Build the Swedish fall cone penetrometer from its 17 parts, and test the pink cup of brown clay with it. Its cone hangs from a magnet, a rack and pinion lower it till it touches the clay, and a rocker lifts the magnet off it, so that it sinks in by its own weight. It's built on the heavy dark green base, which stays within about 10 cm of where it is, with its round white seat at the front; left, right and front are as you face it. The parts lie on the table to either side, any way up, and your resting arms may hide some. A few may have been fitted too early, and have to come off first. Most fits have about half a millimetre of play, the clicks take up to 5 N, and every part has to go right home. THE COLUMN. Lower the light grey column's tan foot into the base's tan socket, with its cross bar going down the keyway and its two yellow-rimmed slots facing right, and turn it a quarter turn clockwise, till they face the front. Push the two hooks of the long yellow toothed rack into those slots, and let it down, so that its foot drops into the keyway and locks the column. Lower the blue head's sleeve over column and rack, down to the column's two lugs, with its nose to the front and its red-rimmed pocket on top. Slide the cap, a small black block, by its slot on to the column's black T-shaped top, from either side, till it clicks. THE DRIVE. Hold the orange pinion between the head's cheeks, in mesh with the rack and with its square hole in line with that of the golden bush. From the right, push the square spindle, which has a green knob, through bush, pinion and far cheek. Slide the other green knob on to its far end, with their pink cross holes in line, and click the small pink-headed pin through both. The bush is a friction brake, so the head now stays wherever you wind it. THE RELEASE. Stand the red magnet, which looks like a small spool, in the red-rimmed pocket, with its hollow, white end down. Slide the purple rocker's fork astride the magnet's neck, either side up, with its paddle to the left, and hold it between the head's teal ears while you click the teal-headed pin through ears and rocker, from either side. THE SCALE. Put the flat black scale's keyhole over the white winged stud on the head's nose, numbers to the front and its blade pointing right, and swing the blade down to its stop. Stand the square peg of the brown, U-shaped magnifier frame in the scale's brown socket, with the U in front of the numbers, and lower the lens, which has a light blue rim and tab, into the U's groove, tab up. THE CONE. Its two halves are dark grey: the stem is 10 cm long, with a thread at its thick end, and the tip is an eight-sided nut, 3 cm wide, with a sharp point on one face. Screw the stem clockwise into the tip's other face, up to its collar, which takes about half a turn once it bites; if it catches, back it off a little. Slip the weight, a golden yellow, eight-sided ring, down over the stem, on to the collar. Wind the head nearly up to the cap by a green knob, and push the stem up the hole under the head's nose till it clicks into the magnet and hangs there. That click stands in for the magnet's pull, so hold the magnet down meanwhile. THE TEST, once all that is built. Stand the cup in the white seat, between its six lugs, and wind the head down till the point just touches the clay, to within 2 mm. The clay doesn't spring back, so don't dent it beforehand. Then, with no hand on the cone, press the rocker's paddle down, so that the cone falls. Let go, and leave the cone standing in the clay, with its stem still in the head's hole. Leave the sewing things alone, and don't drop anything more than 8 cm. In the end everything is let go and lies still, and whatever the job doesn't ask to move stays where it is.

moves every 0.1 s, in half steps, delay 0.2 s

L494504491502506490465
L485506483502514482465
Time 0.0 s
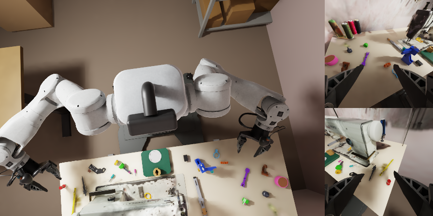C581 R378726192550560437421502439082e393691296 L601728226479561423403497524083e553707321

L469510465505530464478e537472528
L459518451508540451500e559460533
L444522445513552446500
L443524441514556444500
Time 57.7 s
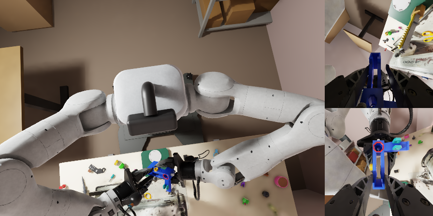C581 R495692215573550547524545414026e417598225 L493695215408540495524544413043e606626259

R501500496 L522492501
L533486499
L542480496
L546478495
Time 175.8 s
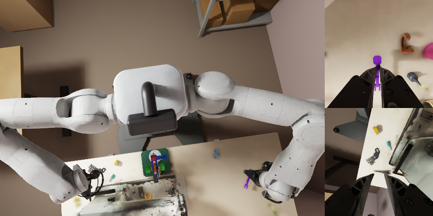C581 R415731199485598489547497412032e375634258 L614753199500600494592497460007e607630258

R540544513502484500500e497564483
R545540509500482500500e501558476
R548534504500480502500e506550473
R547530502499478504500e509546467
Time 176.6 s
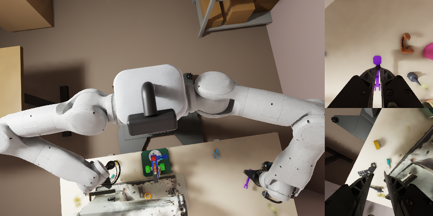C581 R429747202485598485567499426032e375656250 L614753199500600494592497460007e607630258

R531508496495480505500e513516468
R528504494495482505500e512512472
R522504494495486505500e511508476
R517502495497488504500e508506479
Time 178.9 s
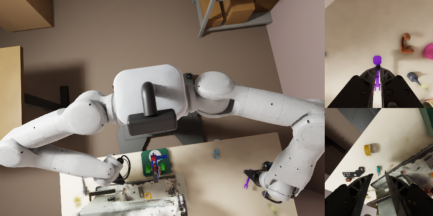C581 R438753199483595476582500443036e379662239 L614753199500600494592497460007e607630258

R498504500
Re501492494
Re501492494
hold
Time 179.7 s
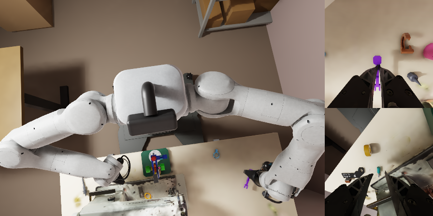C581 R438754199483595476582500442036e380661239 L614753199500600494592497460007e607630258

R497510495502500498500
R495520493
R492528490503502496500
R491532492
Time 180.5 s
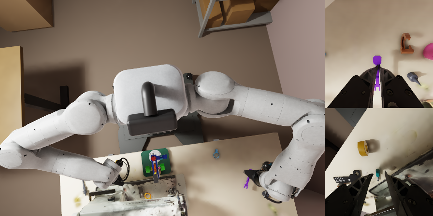C581 R436761196485596477581499442036e380662238 L614753199500600494592497460007e607630258

R498510500
R500504500
hold
R498502502502500500464
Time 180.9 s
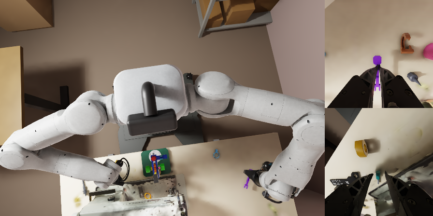C581 R436763196484596477581500442036e381663237 L614753199500600494592497460007e607630258

R498502502502500500464
R498500500500500500478
R500500500500500500492
R500500500500500500492
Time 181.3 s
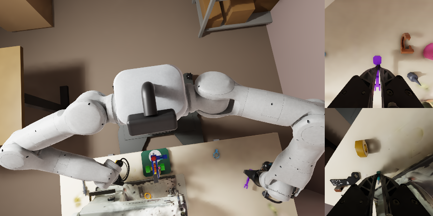C581 R436764196484596478581500442010e381663237 L614753199500600494592497460007e607630258

R500500500500500500492
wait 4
R500494500 L485494505500504500494
R500488500 L470488508500508498494
R502472502 L437476515500516498494
R504460501499498496492 L414466521501524496494
R514452509497492483492 L397458521501528496494
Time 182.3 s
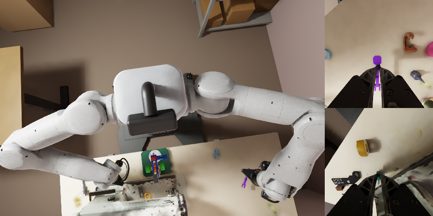C581 R435763196484596478581500442010e381663237 L611752200501600495591497458007e607629259

R521450519496488472492 L394456521499530496494
R530454533494482460492 L391456522499532496494
R538460541494478450492 L391456524501530496494e471448482
R537464549495478448492 L391456522500530498494e460440467
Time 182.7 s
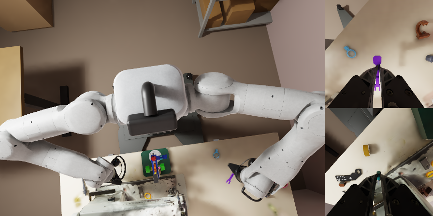C581 R439753199501597475585486448010e376655249 L590744206503600495580495440007e606623262

R534466550492478449492 L397456523501532494494
R532468552492478449492 L395458525503532495494
R532470552492480449492 L391458524503532496494
R529470549490482449492 L392460526503532496494e429440448
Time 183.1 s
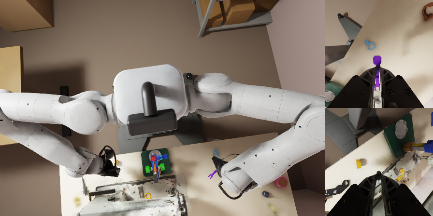C581 R449745208543587473580450466010e373643269 L568736211505600496566494425007e599613257

R530472551490480449492 L392460528503532495494e411434445
R530474551490480449492 L399458526502534492494
R531474549490482449492 L395460525501534494494
R532472550488482449492 L392460526503532495494e401450465
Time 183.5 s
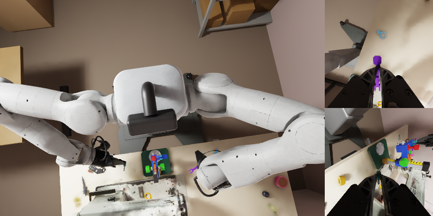C581 R458736217576560476558420483010e373640275 L546727217506600497549494413007e586603248

R532472550486482448492 L392462526503532495494e389448473
R536476551488484450492 L399464522501532494494
R538478551489486453492 L404466519501530496494
R553484548493488466492 L426484513500522498494
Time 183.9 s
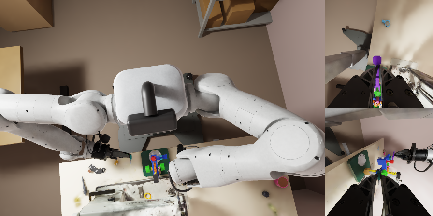C581 R466728227596523483524403499010e373646267 L525719223509600498529496404007e569595241

R566492545497492477492 L449502508500514498494e426482495
R583494542499496487492 L474514505500506498494e441486500
R593498542 L495514497
R591494533 L501510496
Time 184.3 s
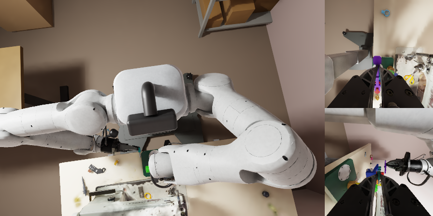C581 R478725235599501489502400506010e374656254 L511717226510600498516497401007e555592239

R586494528 L500504498
R563494513 Le481488512
R543494499 Le476486515
R521496488 L503500495
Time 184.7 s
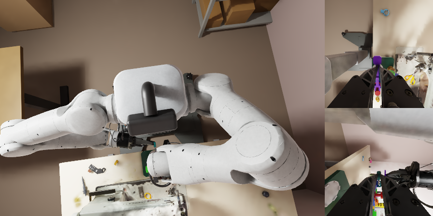C581 R495725241599500489501400506010e378664246 L511719226510599498516497401007e551591239

R511496488
R504498491
R501500496
hold
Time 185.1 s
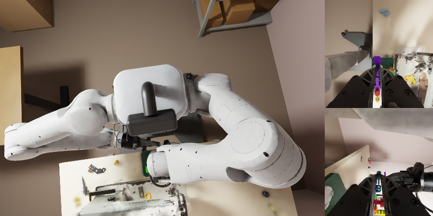C581 R499725239599500489500400505010e379667243 L511719226511599498516496401007e549590240

hold
hold
hold
hold
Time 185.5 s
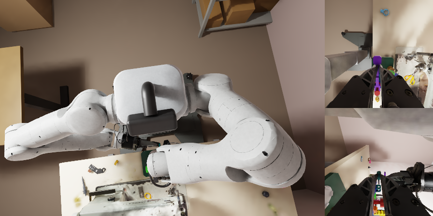C581 R499725239599500490500400505010e379667243 L511719226511599498516496401007e549590240

hold
L500504500500502502494
L500508500
L502512502
L502514502
L502514502e485502495
L502512502e484502497
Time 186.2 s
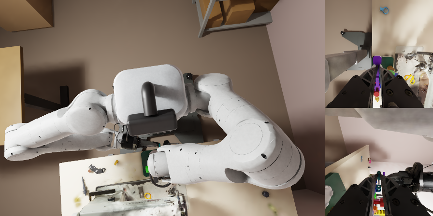C581 R499725239599500490500400505010e379667243 L511720225510599497515496401007e548590240

L502510500
L498508500
L496508499
L496508499
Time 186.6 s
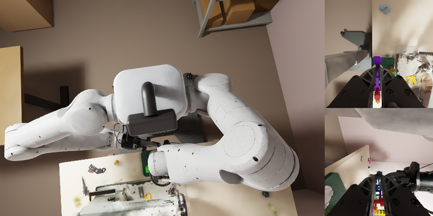C581 R499725239599500490500400505010e379667243 L511722226510599497515496401007e546590239

L498506500
L496504499
L494502499
L492500498
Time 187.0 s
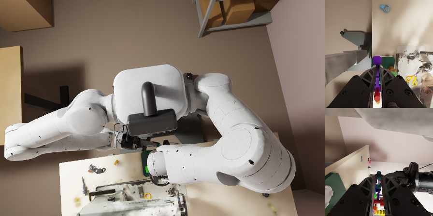C581 R499725239599500490500400505010e379667243 L510724225510599498515496401007e545591237

L490500498
L492502498
L492502498
L490500500
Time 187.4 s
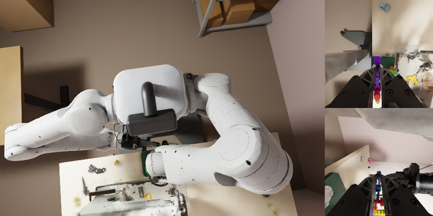C581 R499725239599500490500400505010e379667243 L509724225510599498515496401007e544592237

L490500498
L492500498
L494500501
hold
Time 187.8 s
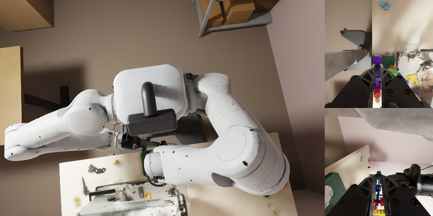C581 R499725239599500490500400505010e379667243 L508724225510599498515496401007e543592237

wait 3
R501500496
R502500492502500500492
R504500493
R504498493
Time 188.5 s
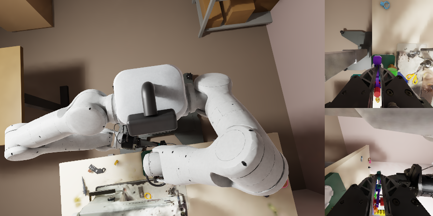C581 R499725239599500490500400505010e379667243 L507724225510599497515496401007e542592236

R504498491502502502491
R502498492
R501496496
hold
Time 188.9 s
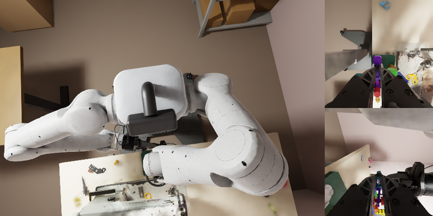C581 R500725237599501489501400504010e379667243 L507724225510599497515496401007e542592236

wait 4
R500500498
R501500496
R502500492
R502500492
R502500492
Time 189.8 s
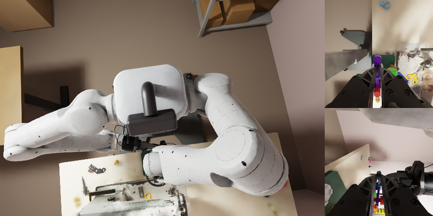C581 R500724236599501489501400503010e379667243 L507724225510599497515496401007e542592236

R501502488
R501502484
R501500488
R501500488
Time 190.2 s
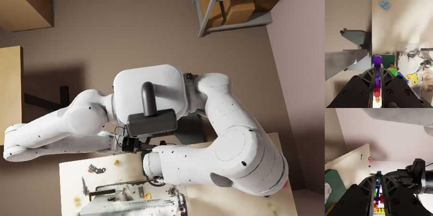C581 R500724235599501489501400503010e379666242 L507724225510599497515496401007e542592236

R502500488
R502502490
R502502492
R502500490
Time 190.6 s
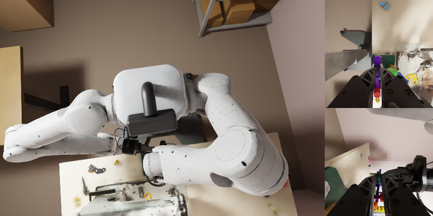C581 R500724233599501489501400503010e379666242 L507724225510599497515496401007e542592236

R501500486
R501500486
R501500484
R500500480
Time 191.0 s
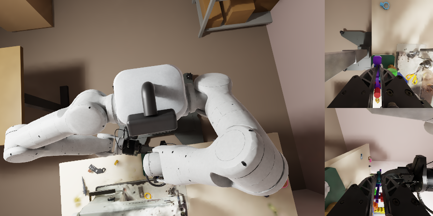C581 R500724232599501490501400502010e380666241 L508724225510599497515496401007e542592236

R501500478
R501502476
R500502482
R500502482
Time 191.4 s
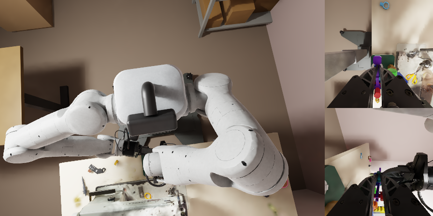C581 R501724230599501490501400503010e380667241 L507724225510599497515496401007e542592237

R500502482
R498502479
R498502479
R498502479
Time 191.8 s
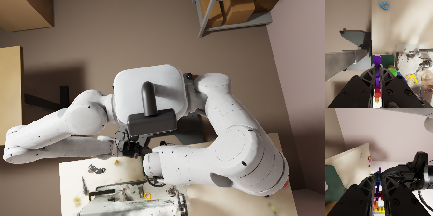C581 R501724230600501490501400502010e380667241 L508724224511599497515495401007e542592237

R498502479
R498502479
R498502479
R498502479
R498502479 L497500504
R498502479 L497500504
R498502481 L497500504
R498502481 L497500504
R498502481 L497500504
R498502481 L497500504
R498502481 L497500504
R500500490498502500514 L498500502502500500518
R500500500500500500507 L500498500500500500518
L502500498498500500514
R501500504 L505500497
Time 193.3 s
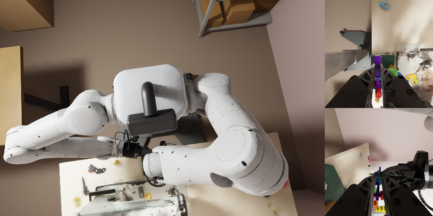C581 R501724229600500490501400502015e380667240 L507724225510599497515496401016e542592237

R495502503 L504494499
R489500504 L504488499
R474502505 L502474500
R462502504 L500462500
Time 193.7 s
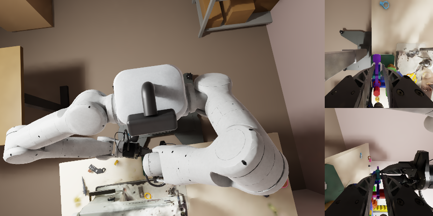C581 R500724229600500491501400502017e380666241 L507723225510599497515495401024e543591237

R443508500509502506500 L504448493497490505500
R427512495518502510500 L507440487494482511500
R413518484537506520520 L519438477492464521516
R407524474549510529520 L531442470491448531516
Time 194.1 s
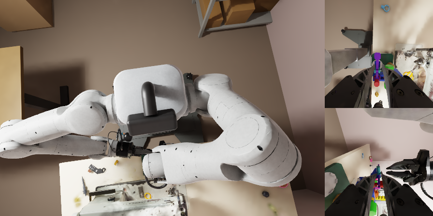C581 R493724230600502491502400499017e377662245 L507717225509600497517496402024e546588242

R404520470555518532512 L538444463494438540509
R403520465559522533500 L540446464495436542500
R403520467559526533500 L538446463501434545500
R403520465555528532500 L538446465505436546500e625558586
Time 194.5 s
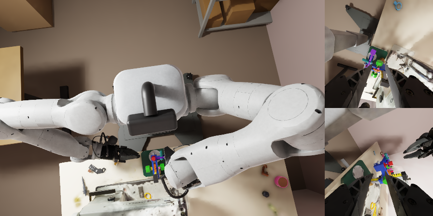C581 R475729226596524488519408465036e373650262 L511706220489599493548499412039e566586255

R404522470553532531500 L538446465510438549500e616572582
R402524469553536531500 L536446467516440550500
R400526471550540533500 L537444461520440551500
R398526468546544532500 L537444461522444552500
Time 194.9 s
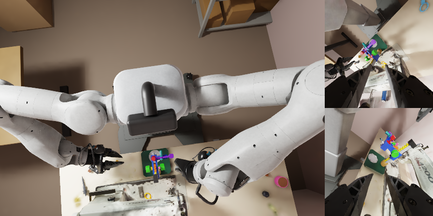C581 R452735219582555485524443421036e373639275 L519694213460590485580528447039e591597274

R398526468544548532500 L538446463526448552500
R398526468542550531500 L538446463528450551500
R398524468538554533500 L540450464531456549500
R398524468534556532500 L540454467533462546500
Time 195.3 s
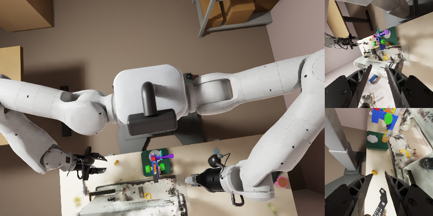C581 R434740214565575484506474404036e374635278 L524684207438576481578560483039e600606284

R402524471528558530500 L530468474526472534500
R404526470524558532500 L524484485518482520500
R428528475517546524500 L513494497510492510500
R450530475511534517500 L506502499
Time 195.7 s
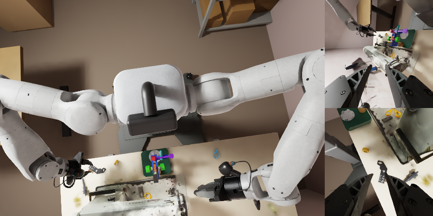C581 R411746207535592485463499407036e374634278 L531674200421556475553583518039e600607287

R474528486506518509500
R491524494501506504500
R498514500
R498506502
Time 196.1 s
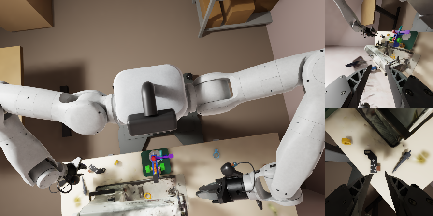C581 R402751203522596485445500416036e373637274 L532674199420555475551583522039e600606286

R498504502
hold
hold
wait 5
R502504498
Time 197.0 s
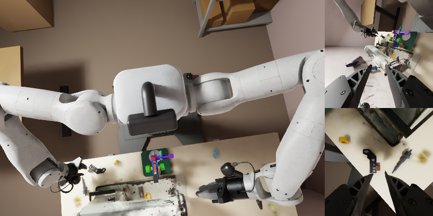C581 R402752203522597485445500417036e373638273 L532674199420555475551583522039e600606286

R505510497
R507522497
R506532499502500498500
R506534499
R505532497
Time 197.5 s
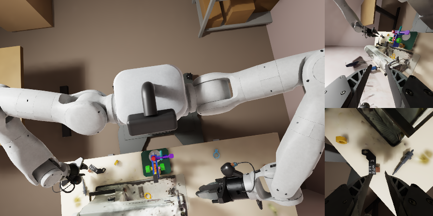C581 R403755203522597485445500417036e373640271 L532674199420555475551583522039e600606286

R507526497
R506518499
R502510498
R500506500
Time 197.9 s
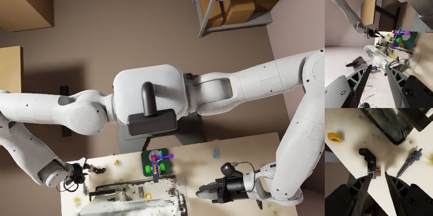C581 R404761202522597486445501417036e372643267 L532674199420555475551583522039e600606286

hold
hold
R502500498500500500464
R502500498500500500464
